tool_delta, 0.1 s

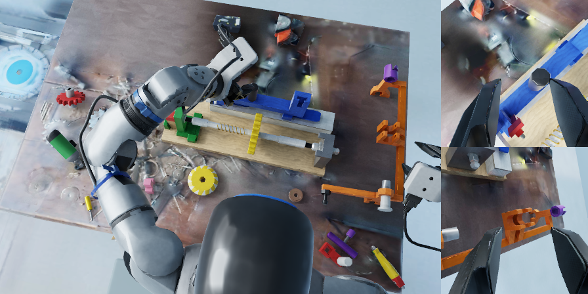R 339 689 208, -34 60 72, 31 -65 69, 42. L 45 706 367, 57 70 43, 57 4 -82, 41. Camera 859, 0 95 31, 100 0 0

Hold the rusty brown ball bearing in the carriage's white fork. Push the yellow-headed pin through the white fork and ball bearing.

R514492499507500487499 L510480484509507502502
